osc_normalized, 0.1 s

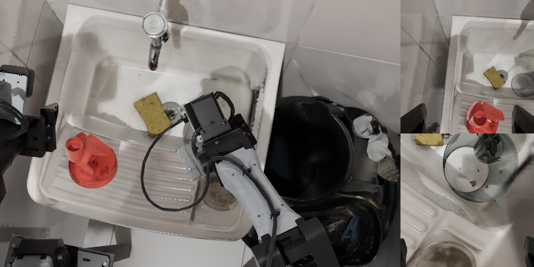R 292 -29 15, 21 9 -97, 66 -75 7, 98. L 253 265 269, 65 4 -76, 6 -100 0, 72. Camera 111 -35 1073, 18 4 -98, 19 -98 0

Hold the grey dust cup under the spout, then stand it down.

[0.043, 0.018, -0.032, 0.046, -0.058, -0.144, -1.00, 0.000, 0.000, 0.000, 0.000, 0.000, 0.000, -0.48]
